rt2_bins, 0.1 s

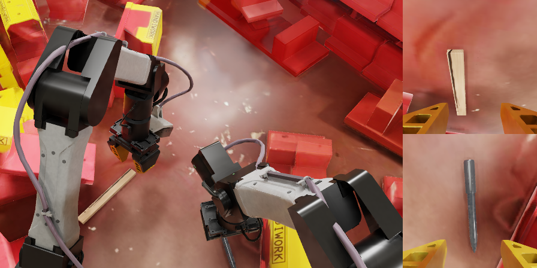R 242 50 103, 18 12 -98, 58 -81 1, 44. L 310 298 78, -29 6 -95, -26 -96 2, 43. Camera -125 -50 945, 53 22 -82, 39 -92 0

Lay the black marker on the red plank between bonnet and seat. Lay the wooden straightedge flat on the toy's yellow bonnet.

0 128 127 116 127 128 129 137 128 129 121 128 128 128 141
